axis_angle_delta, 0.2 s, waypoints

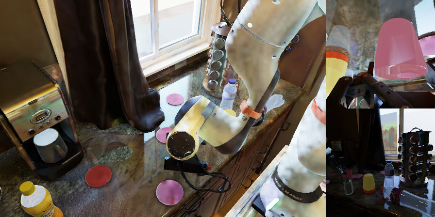R 360 85 82, 40 -58 -71, 80 60 -3, 76. Camera -7 548 749, 55 -50 -66, -67 -74 0

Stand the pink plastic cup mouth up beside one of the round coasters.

position: 0.9 0.3 -0.1; rotation: 0.56 -0.75 0.36 1.5; gripper: 3.6
